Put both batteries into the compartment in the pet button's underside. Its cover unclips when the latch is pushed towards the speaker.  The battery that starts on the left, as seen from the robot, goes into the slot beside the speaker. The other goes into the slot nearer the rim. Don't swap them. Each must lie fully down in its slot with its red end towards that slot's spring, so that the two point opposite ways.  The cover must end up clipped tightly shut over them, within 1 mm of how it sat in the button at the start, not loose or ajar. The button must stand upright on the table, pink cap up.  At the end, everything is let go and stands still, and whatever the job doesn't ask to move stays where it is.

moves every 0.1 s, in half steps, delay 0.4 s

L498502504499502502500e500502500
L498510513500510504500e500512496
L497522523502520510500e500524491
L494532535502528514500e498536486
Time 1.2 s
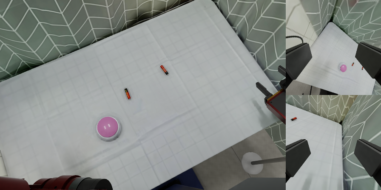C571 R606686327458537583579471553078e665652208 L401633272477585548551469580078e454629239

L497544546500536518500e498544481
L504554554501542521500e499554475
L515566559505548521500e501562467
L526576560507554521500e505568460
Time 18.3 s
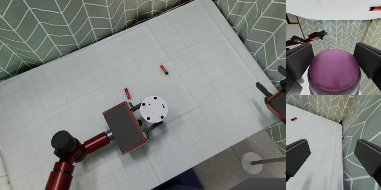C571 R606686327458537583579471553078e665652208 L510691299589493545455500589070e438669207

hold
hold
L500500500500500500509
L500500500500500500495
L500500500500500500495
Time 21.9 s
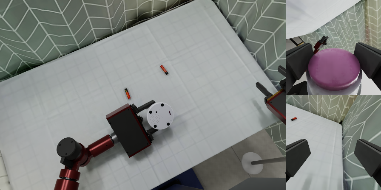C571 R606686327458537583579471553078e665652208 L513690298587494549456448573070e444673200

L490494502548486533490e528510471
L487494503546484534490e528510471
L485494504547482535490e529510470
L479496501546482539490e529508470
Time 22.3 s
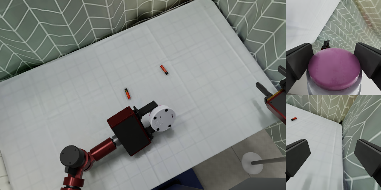C571 R606686327458537583579471553078e665652208 L513690298584495554466418545070e449676195

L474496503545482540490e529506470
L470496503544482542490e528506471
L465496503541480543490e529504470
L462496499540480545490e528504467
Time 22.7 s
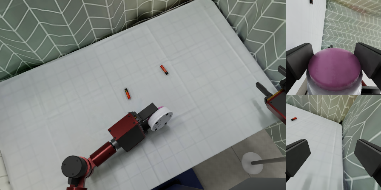C571 R606686327458537583579471553078e665652208 L510688299578496563488401508070e454678188

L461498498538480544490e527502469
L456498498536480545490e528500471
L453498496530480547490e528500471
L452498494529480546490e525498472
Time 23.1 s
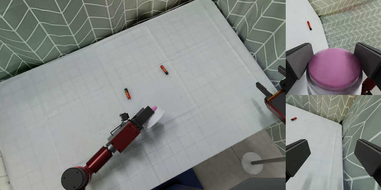C571 R606686327458537583579471553078e665652208 L502687300569498572523406476070e460679182

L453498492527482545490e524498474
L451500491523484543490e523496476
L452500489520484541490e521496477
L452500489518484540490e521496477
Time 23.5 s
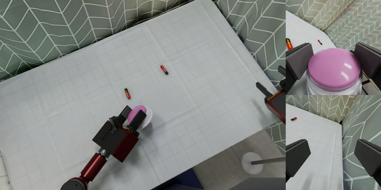C571 R606686327458537583579471553078e665652208 L493687299558501582558429460070e466679176

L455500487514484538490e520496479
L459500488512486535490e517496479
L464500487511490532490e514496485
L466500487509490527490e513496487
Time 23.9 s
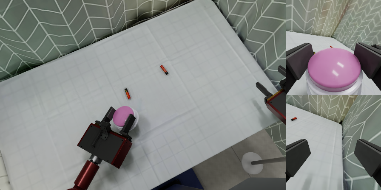C571 R606686327458537583579471553078e665652208 L482687297547503588582460458070e470679171

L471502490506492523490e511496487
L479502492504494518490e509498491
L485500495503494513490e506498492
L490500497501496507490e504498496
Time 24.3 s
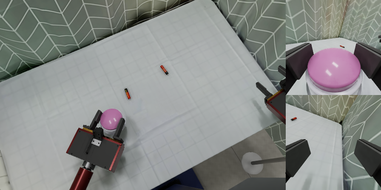C571 R606686327458537583579471553078e665652208 L473687295537506593592487464070e474678167

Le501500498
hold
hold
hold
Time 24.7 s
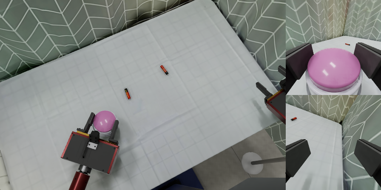C571 R606686327458537583579471553078e665652208 L469687293531507595595499468070e475677165

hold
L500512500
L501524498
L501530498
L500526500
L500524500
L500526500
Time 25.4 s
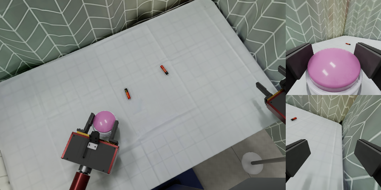C571 R606686327458537583579471553078e665652208 L469688293531507595595500469070e474677164

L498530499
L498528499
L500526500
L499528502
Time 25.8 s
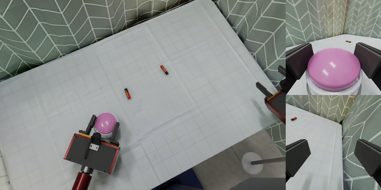C571 R606686327458537583579471553078e665652208 L469694293531507595595500469070e471678163

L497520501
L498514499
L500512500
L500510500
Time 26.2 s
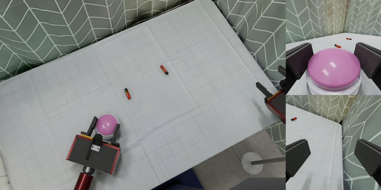C571 R606686327458537583579471553078e665652208 L469700293531507595595500469070e468679163

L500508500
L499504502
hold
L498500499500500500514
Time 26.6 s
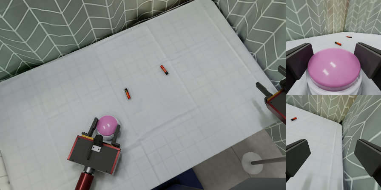C571 R606686327458537583579471553078e665652208 L469703293531507595595500469070e466679164

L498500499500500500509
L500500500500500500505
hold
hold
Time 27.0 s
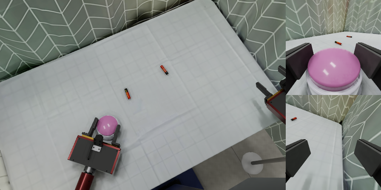C571 R606686327458537583579471553078e665652208 L469703293531507595595500469071e466680164

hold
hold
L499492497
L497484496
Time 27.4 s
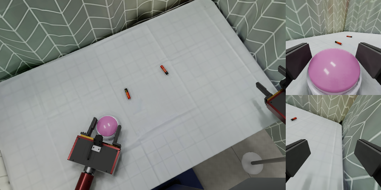C571 R606686327458537583579471553078e665652208 L469703293531507595595500469078e466680164

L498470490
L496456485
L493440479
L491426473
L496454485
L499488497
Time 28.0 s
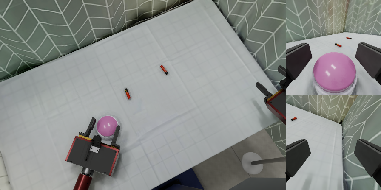C571 R606686327458537583579471553078e665652208 L468699292531507595595500469078e468679162

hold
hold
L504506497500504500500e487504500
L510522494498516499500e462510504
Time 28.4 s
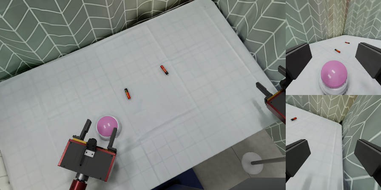C571 R606686327458537583579471553078e665652208 L467688288531507595595500469078e472678159

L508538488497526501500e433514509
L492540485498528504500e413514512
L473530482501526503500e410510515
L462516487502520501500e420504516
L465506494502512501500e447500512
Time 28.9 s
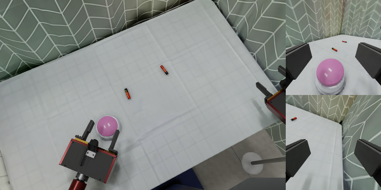C571 R606686327458537583579471553078e665652208 L469691287539507592592499461078e467679160

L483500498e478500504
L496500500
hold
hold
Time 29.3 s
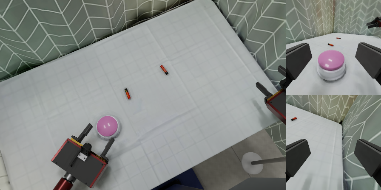C571 R606686327458537583579471553078e665652208 L465696284554507584584499446078e452681162

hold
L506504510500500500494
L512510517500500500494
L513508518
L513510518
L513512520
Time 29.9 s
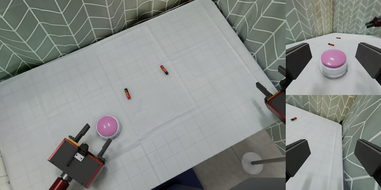C571 R606686327458537583579471553078e665652208 L464696284555507583583500445076e449681163

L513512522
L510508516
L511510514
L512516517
